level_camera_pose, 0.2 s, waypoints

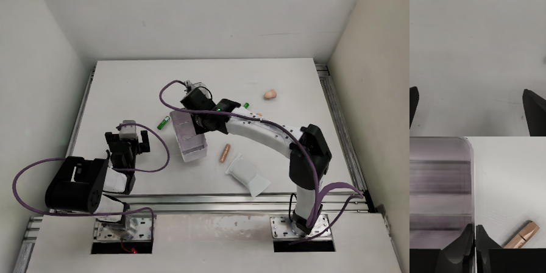R -23 774 495, -22 77 60, 94 0 34, 2. L -294 860 501, -12 23 97, 99 10 10, 90. Camera 939, -1 86 50, 100 1 0
R494694374478577560594500534002 L427715375488523597599510510090

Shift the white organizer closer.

R485698372466575556587502549000
